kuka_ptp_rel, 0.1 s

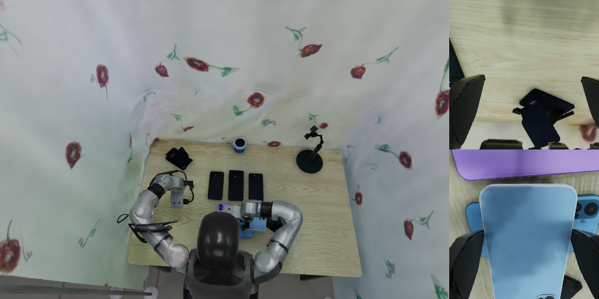R joints -94 -47 82 -23 67 73 17, 212 -74 52, -1 8 -100, 100 -5 -1, 69. L joints -112 72 -111 11 31 -46 -39, 318 206 96, 26 3 -97, -8 100 1, 81. Camera -86 -6 1206, 48 3 -87, 9 -100 1

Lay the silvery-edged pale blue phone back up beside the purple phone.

R: PTP_REL {A1 -1.74, A2 2.24, A3 2.15, A4 0.12, A5 -3.15, A6 -1.97, A7 2.79}
R: GRIP(28.1)
L: PTP_REL {A1 -0.10, A2 0.75, A3 -0.02, A4 0.37, A5 0.67, A6 -0.81, A7 0.68}
L: GRIP(81.8)
